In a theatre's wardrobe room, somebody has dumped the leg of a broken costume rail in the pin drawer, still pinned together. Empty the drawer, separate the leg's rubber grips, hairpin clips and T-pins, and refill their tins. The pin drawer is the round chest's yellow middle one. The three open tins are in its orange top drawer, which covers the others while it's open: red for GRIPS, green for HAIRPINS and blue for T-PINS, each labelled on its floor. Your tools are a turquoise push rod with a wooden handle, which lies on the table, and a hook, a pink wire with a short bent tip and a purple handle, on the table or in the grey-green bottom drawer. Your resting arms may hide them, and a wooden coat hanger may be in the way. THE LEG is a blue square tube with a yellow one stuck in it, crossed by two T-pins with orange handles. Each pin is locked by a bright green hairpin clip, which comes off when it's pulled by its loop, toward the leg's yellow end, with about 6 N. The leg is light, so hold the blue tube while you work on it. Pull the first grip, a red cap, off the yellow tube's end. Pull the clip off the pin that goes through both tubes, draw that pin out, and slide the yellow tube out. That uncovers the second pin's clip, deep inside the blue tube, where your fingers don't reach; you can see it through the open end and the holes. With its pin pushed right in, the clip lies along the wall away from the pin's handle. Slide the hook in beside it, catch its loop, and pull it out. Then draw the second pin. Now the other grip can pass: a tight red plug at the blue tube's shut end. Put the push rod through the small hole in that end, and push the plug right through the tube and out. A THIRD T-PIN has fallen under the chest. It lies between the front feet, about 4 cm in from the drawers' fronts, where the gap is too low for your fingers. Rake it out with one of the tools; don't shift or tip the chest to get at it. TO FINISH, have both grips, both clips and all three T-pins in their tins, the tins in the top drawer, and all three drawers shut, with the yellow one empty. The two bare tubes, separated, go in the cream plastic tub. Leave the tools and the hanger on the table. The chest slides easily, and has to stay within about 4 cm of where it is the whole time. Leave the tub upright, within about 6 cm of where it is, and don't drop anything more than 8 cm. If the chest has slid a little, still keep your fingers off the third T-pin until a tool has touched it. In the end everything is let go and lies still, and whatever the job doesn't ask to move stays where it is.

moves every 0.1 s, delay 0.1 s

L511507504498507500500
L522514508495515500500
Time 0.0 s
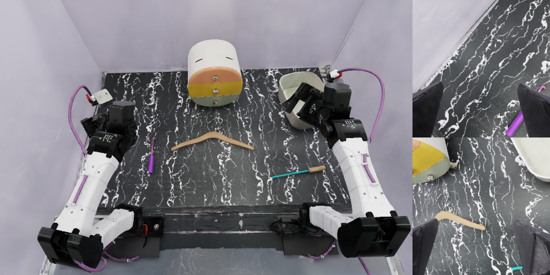C560 R568676380487554583587546483090 L409678362436545562575517565091

L532519512493521500492
L538519515493525499492
L539517517494526499491
L539518518493527499500
L540519518493527499494
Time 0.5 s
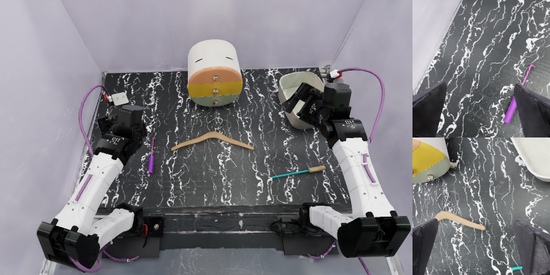C560 R568676380487554583587546483090 L420686364452552571588521543082

L541520519493528499495
L542520519494528499493
L543519519494528499495
L543518519494529499493
L544517518494529499500
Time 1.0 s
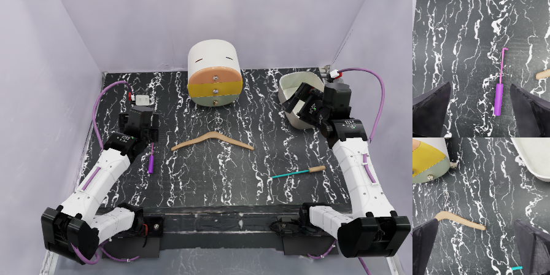C560 R568676380487554583587546483090 L433695369476562575597523512073

L543517518495529498493
L544517517495529498500
L545517517495529498494
L545517517495529498500
L546515518495530497493
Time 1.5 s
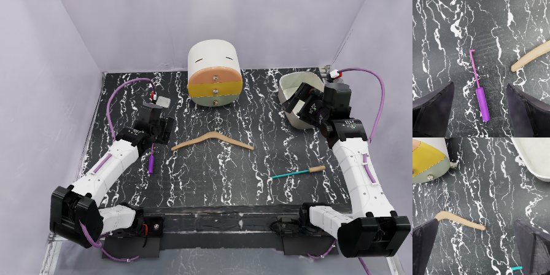C560 R568676380487554583587546483090 L446705373499571570595522479064

L546511519496530496495
L547506521498530495494
L549503522499530495500
L550504522499530495500
L549505521498530495500
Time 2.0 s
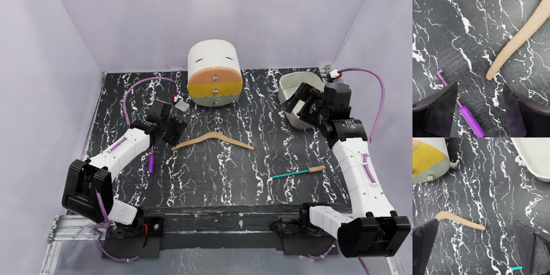C560 R568676380487554583587546483090 L459715377520580557584515448056

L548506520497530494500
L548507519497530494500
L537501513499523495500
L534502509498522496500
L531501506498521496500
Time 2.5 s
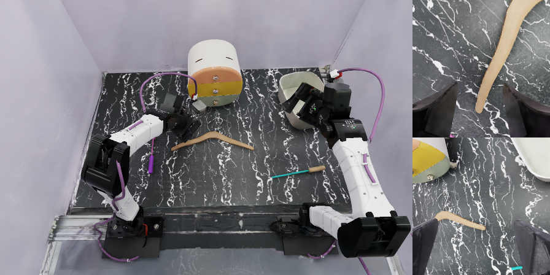C560 R568676380487554583587546483090 L472722384537583542566508425056

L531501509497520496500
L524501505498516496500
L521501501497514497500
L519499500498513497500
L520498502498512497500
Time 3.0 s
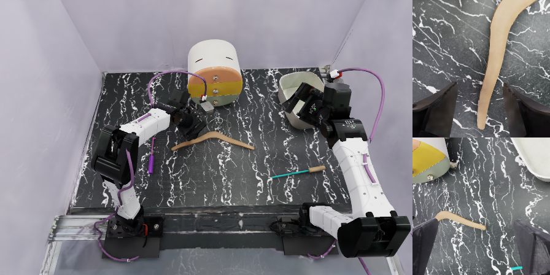C560 R568676380487554583587546483090 L478725386544584532553504415056

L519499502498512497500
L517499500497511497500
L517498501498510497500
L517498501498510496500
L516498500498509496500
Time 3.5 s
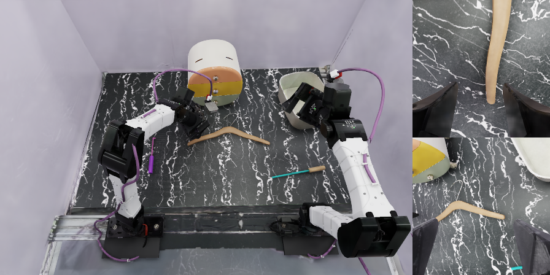C560 R568676380487554583587546483090 L482726388547584526545502411056

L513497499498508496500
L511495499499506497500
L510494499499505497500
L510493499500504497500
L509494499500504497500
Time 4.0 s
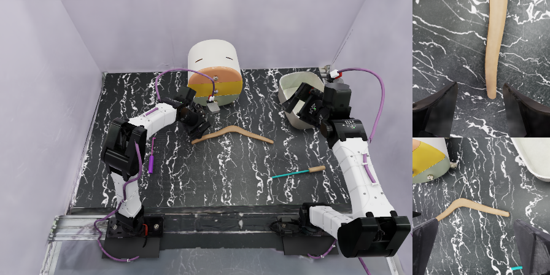C560 R568676380487554583587546483090 L483727388548584523542501409056

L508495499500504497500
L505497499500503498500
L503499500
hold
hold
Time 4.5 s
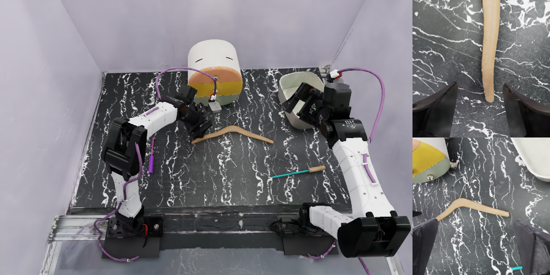C560 R568676380487554583587546483090 L485726388552583521538500408056

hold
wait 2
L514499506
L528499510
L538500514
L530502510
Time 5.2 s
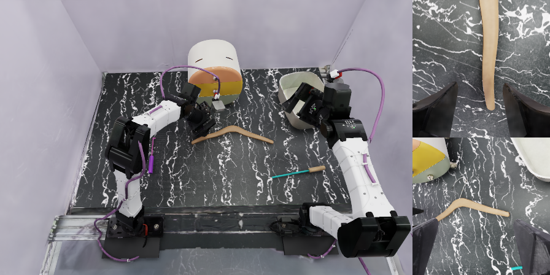C560 R568676380487554583587546483090 L491725390553582520535500406056

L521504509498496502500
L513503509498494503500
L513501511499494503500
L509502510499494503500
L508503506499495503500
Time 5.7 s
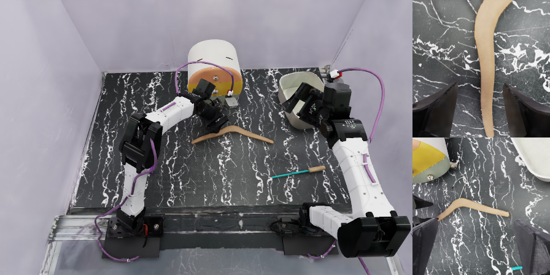C560 R568676380487554583587546483090 L502725394554582519534499406056

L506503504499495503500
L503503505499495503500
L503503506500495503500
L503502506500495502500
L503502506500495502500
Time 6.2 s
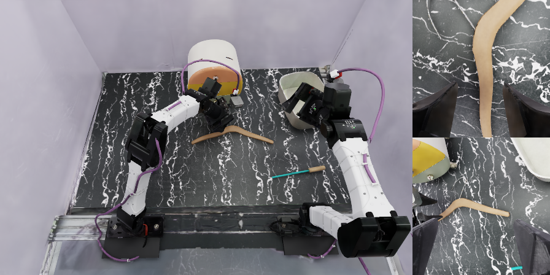C560 R568676380487554583587546483090 L507726395554582518533499406056

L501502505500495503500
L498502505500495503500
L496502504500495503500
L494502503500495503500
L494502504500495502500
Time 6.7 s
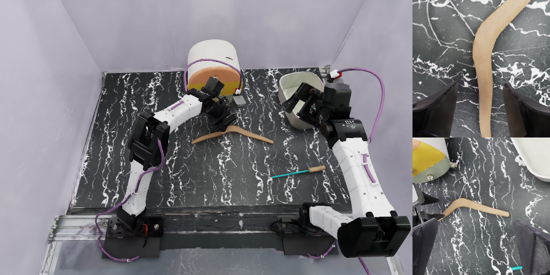C560 R568676380487554583587546483090 L509726395554582518533499406056

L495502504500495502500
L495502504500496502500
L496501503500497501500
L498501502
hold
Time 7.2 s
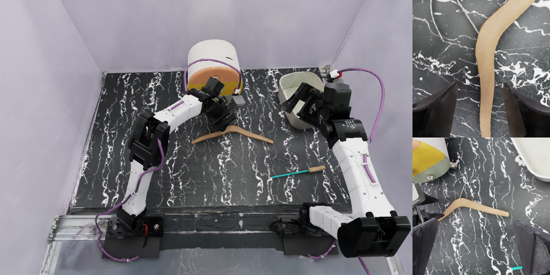C560 R568676380487554583587546483090 L508726396552583520537499407056

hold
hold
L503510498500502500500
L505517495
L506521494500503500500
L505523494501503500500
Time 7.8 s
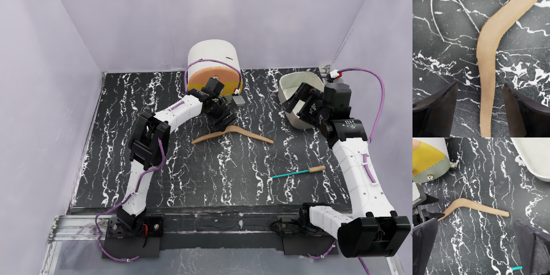C560 R568676380487554583587546483090 L508728396551583520537499407056

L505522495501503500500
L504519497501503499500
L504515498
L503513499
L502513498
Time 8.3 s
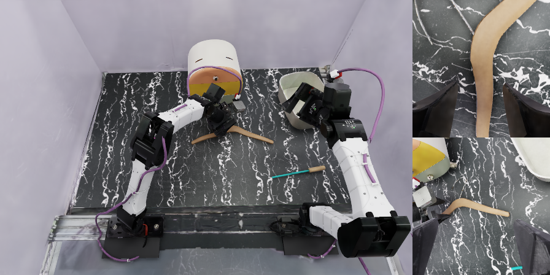C560 R568676380487554583587546483090 L509734395551584519537499407056

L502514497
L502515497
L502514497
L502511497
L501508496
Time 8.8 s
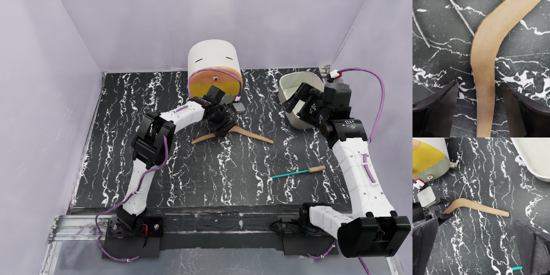C560 R568676380487554583587546483090 L509737395552583519537499407056

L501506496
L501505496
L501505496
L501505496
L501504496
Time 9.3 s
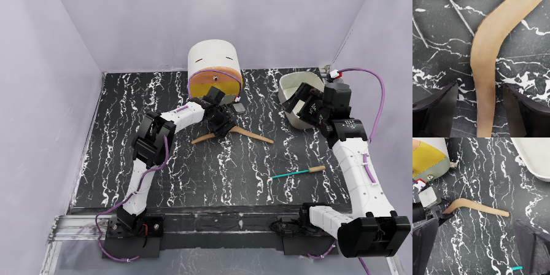C560 R568676380487554583587546483090 L509738395552583520537499407056

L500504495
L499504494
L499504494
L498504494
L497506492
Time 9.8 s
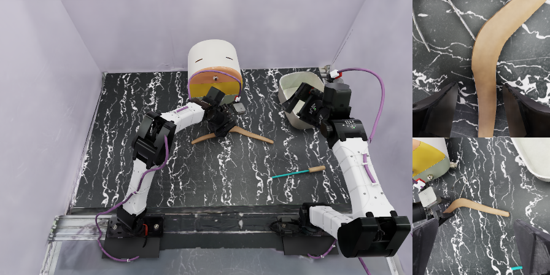C560 R568676380487554583587546483090 L510738396553582521536500407056

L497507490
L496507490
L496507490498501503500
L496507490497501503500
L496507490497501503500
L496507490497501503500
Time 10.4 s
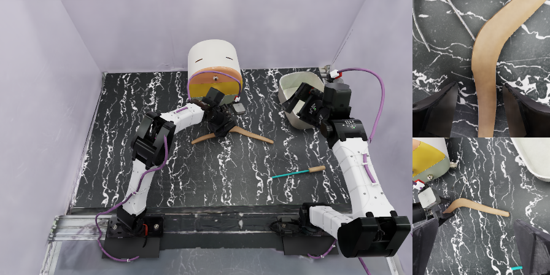C560 R568676380487554583587546483090 L510737396554581522536501407056

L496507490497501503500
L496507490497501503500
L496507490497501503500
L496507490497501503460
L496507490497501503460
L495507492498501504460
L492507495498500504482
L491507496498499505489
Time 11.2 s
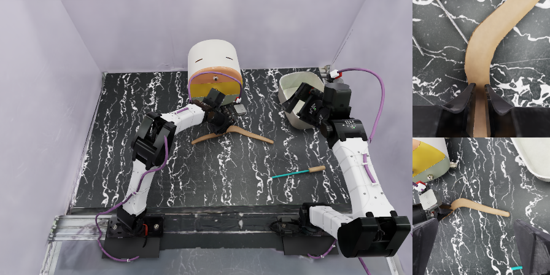C560 R568676380487554583587546483090 L511737394555581520535500406011

L491507496498499504491
L491507496498499504491
L491507496498499504491
L492495497498499504491
L492483498498499504491
L492471499498499504491
L493460501499499504491
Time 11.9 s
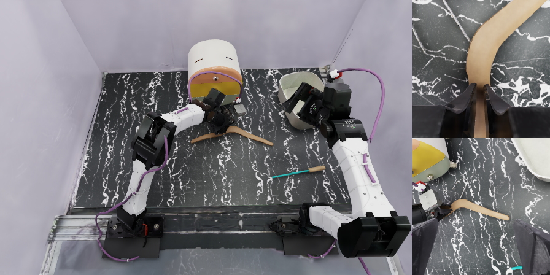C560 R568676380487554583587546483090 L511737394554582519535499406010

L496462503
L500466506
L501472507504500498491
L502473507504500498491
L504472510505500497491
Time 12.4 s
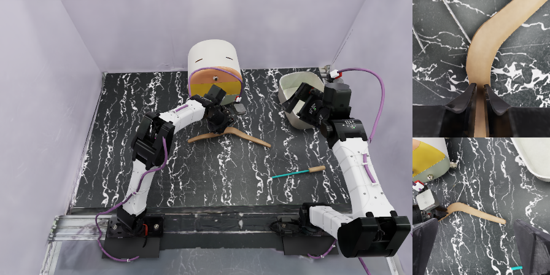C560 R568676380487554583587546483090 L508735392549586515535496406010

L505471511506500496491
L505473511506500496491
L503480507504500497491
L502484504503500498491
L502489502
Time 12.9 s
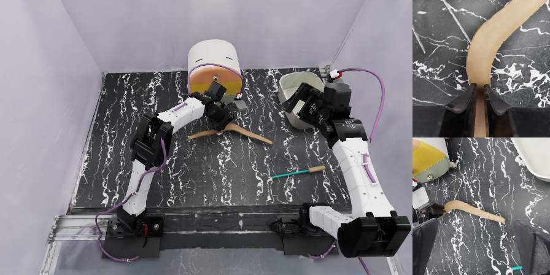C560 R568676380487554583587546483090 L509730394551584517535498406010

L501495500
hold
L499503500
L500503500
L500503500
L500503500
L500503500
L500503500
L500503500
L500503500
L500503500
L500503500
L500502500
L500502500
L500502500
L485503498499499500491
L470504496497498501491
L457505493496497501491
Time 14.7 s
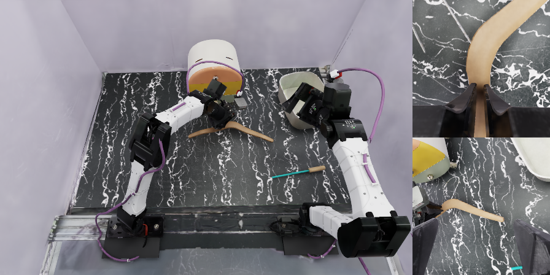C560 R568676380487554583587546483090 L509728393551584518535499406010

L460499496497497500491
L460493497498496499491
L462491496498497498491
L458494491497497499491
L465496492497498498491
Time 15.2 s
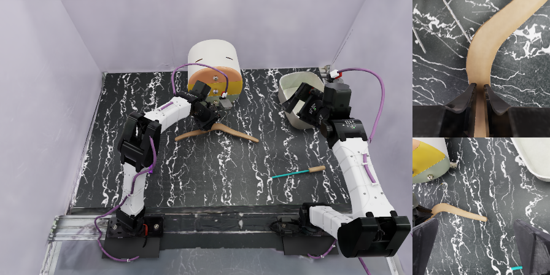C560 R568676380487554583587546483090 L493730393547586519541497409010

L463497493497497498491
L463498492496497498491
L458498490496497498491
L465497491496497498491
L464497491496497498491
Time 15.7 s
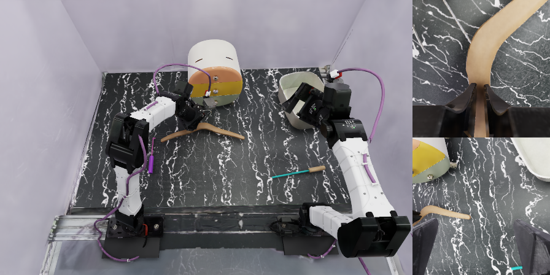C560 R568676380487554583587546483090 L477729394544587521548497412010

L463498491497496498491
L458499489496495498491
L464500489496496498491
L465498492497496498491
L465499491497496497491
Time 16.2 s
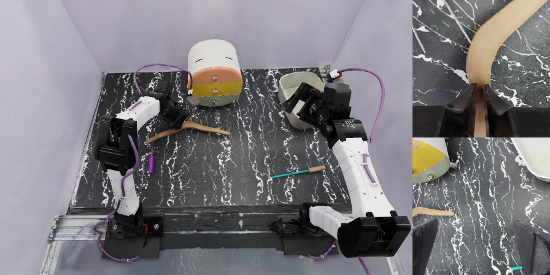C560 R568676380487554583587546483090 L462728395541588525555497417010

L460500489497494497491
L466500489497495497491
L466499491498494497491
L467498492499494497491
L462499492499493497491
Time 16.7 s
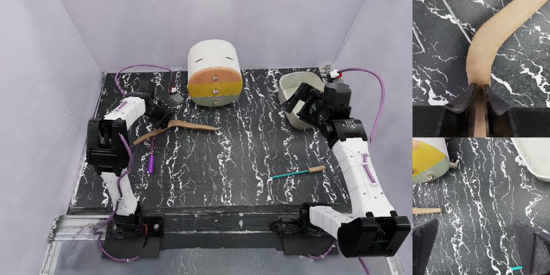C560 R568676380487554583587546483090 L447728395538588529563498422010

L467499492499494497491
L467499494499493496491
L468500493500493496491
L463500493500492495491
L469500493500493496491
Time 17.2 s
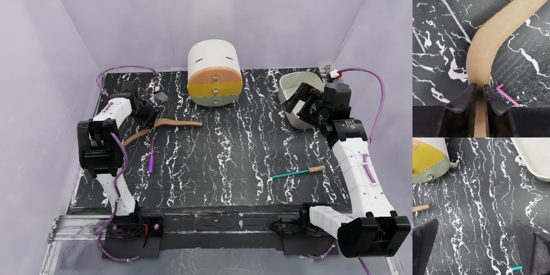C560 R568676380487554583587546483090 L431728396534588534572499430010

L469499496502493496491
L470499497503492495491
L464499499504491495491
L469499498504492495491
L472502499504492496491
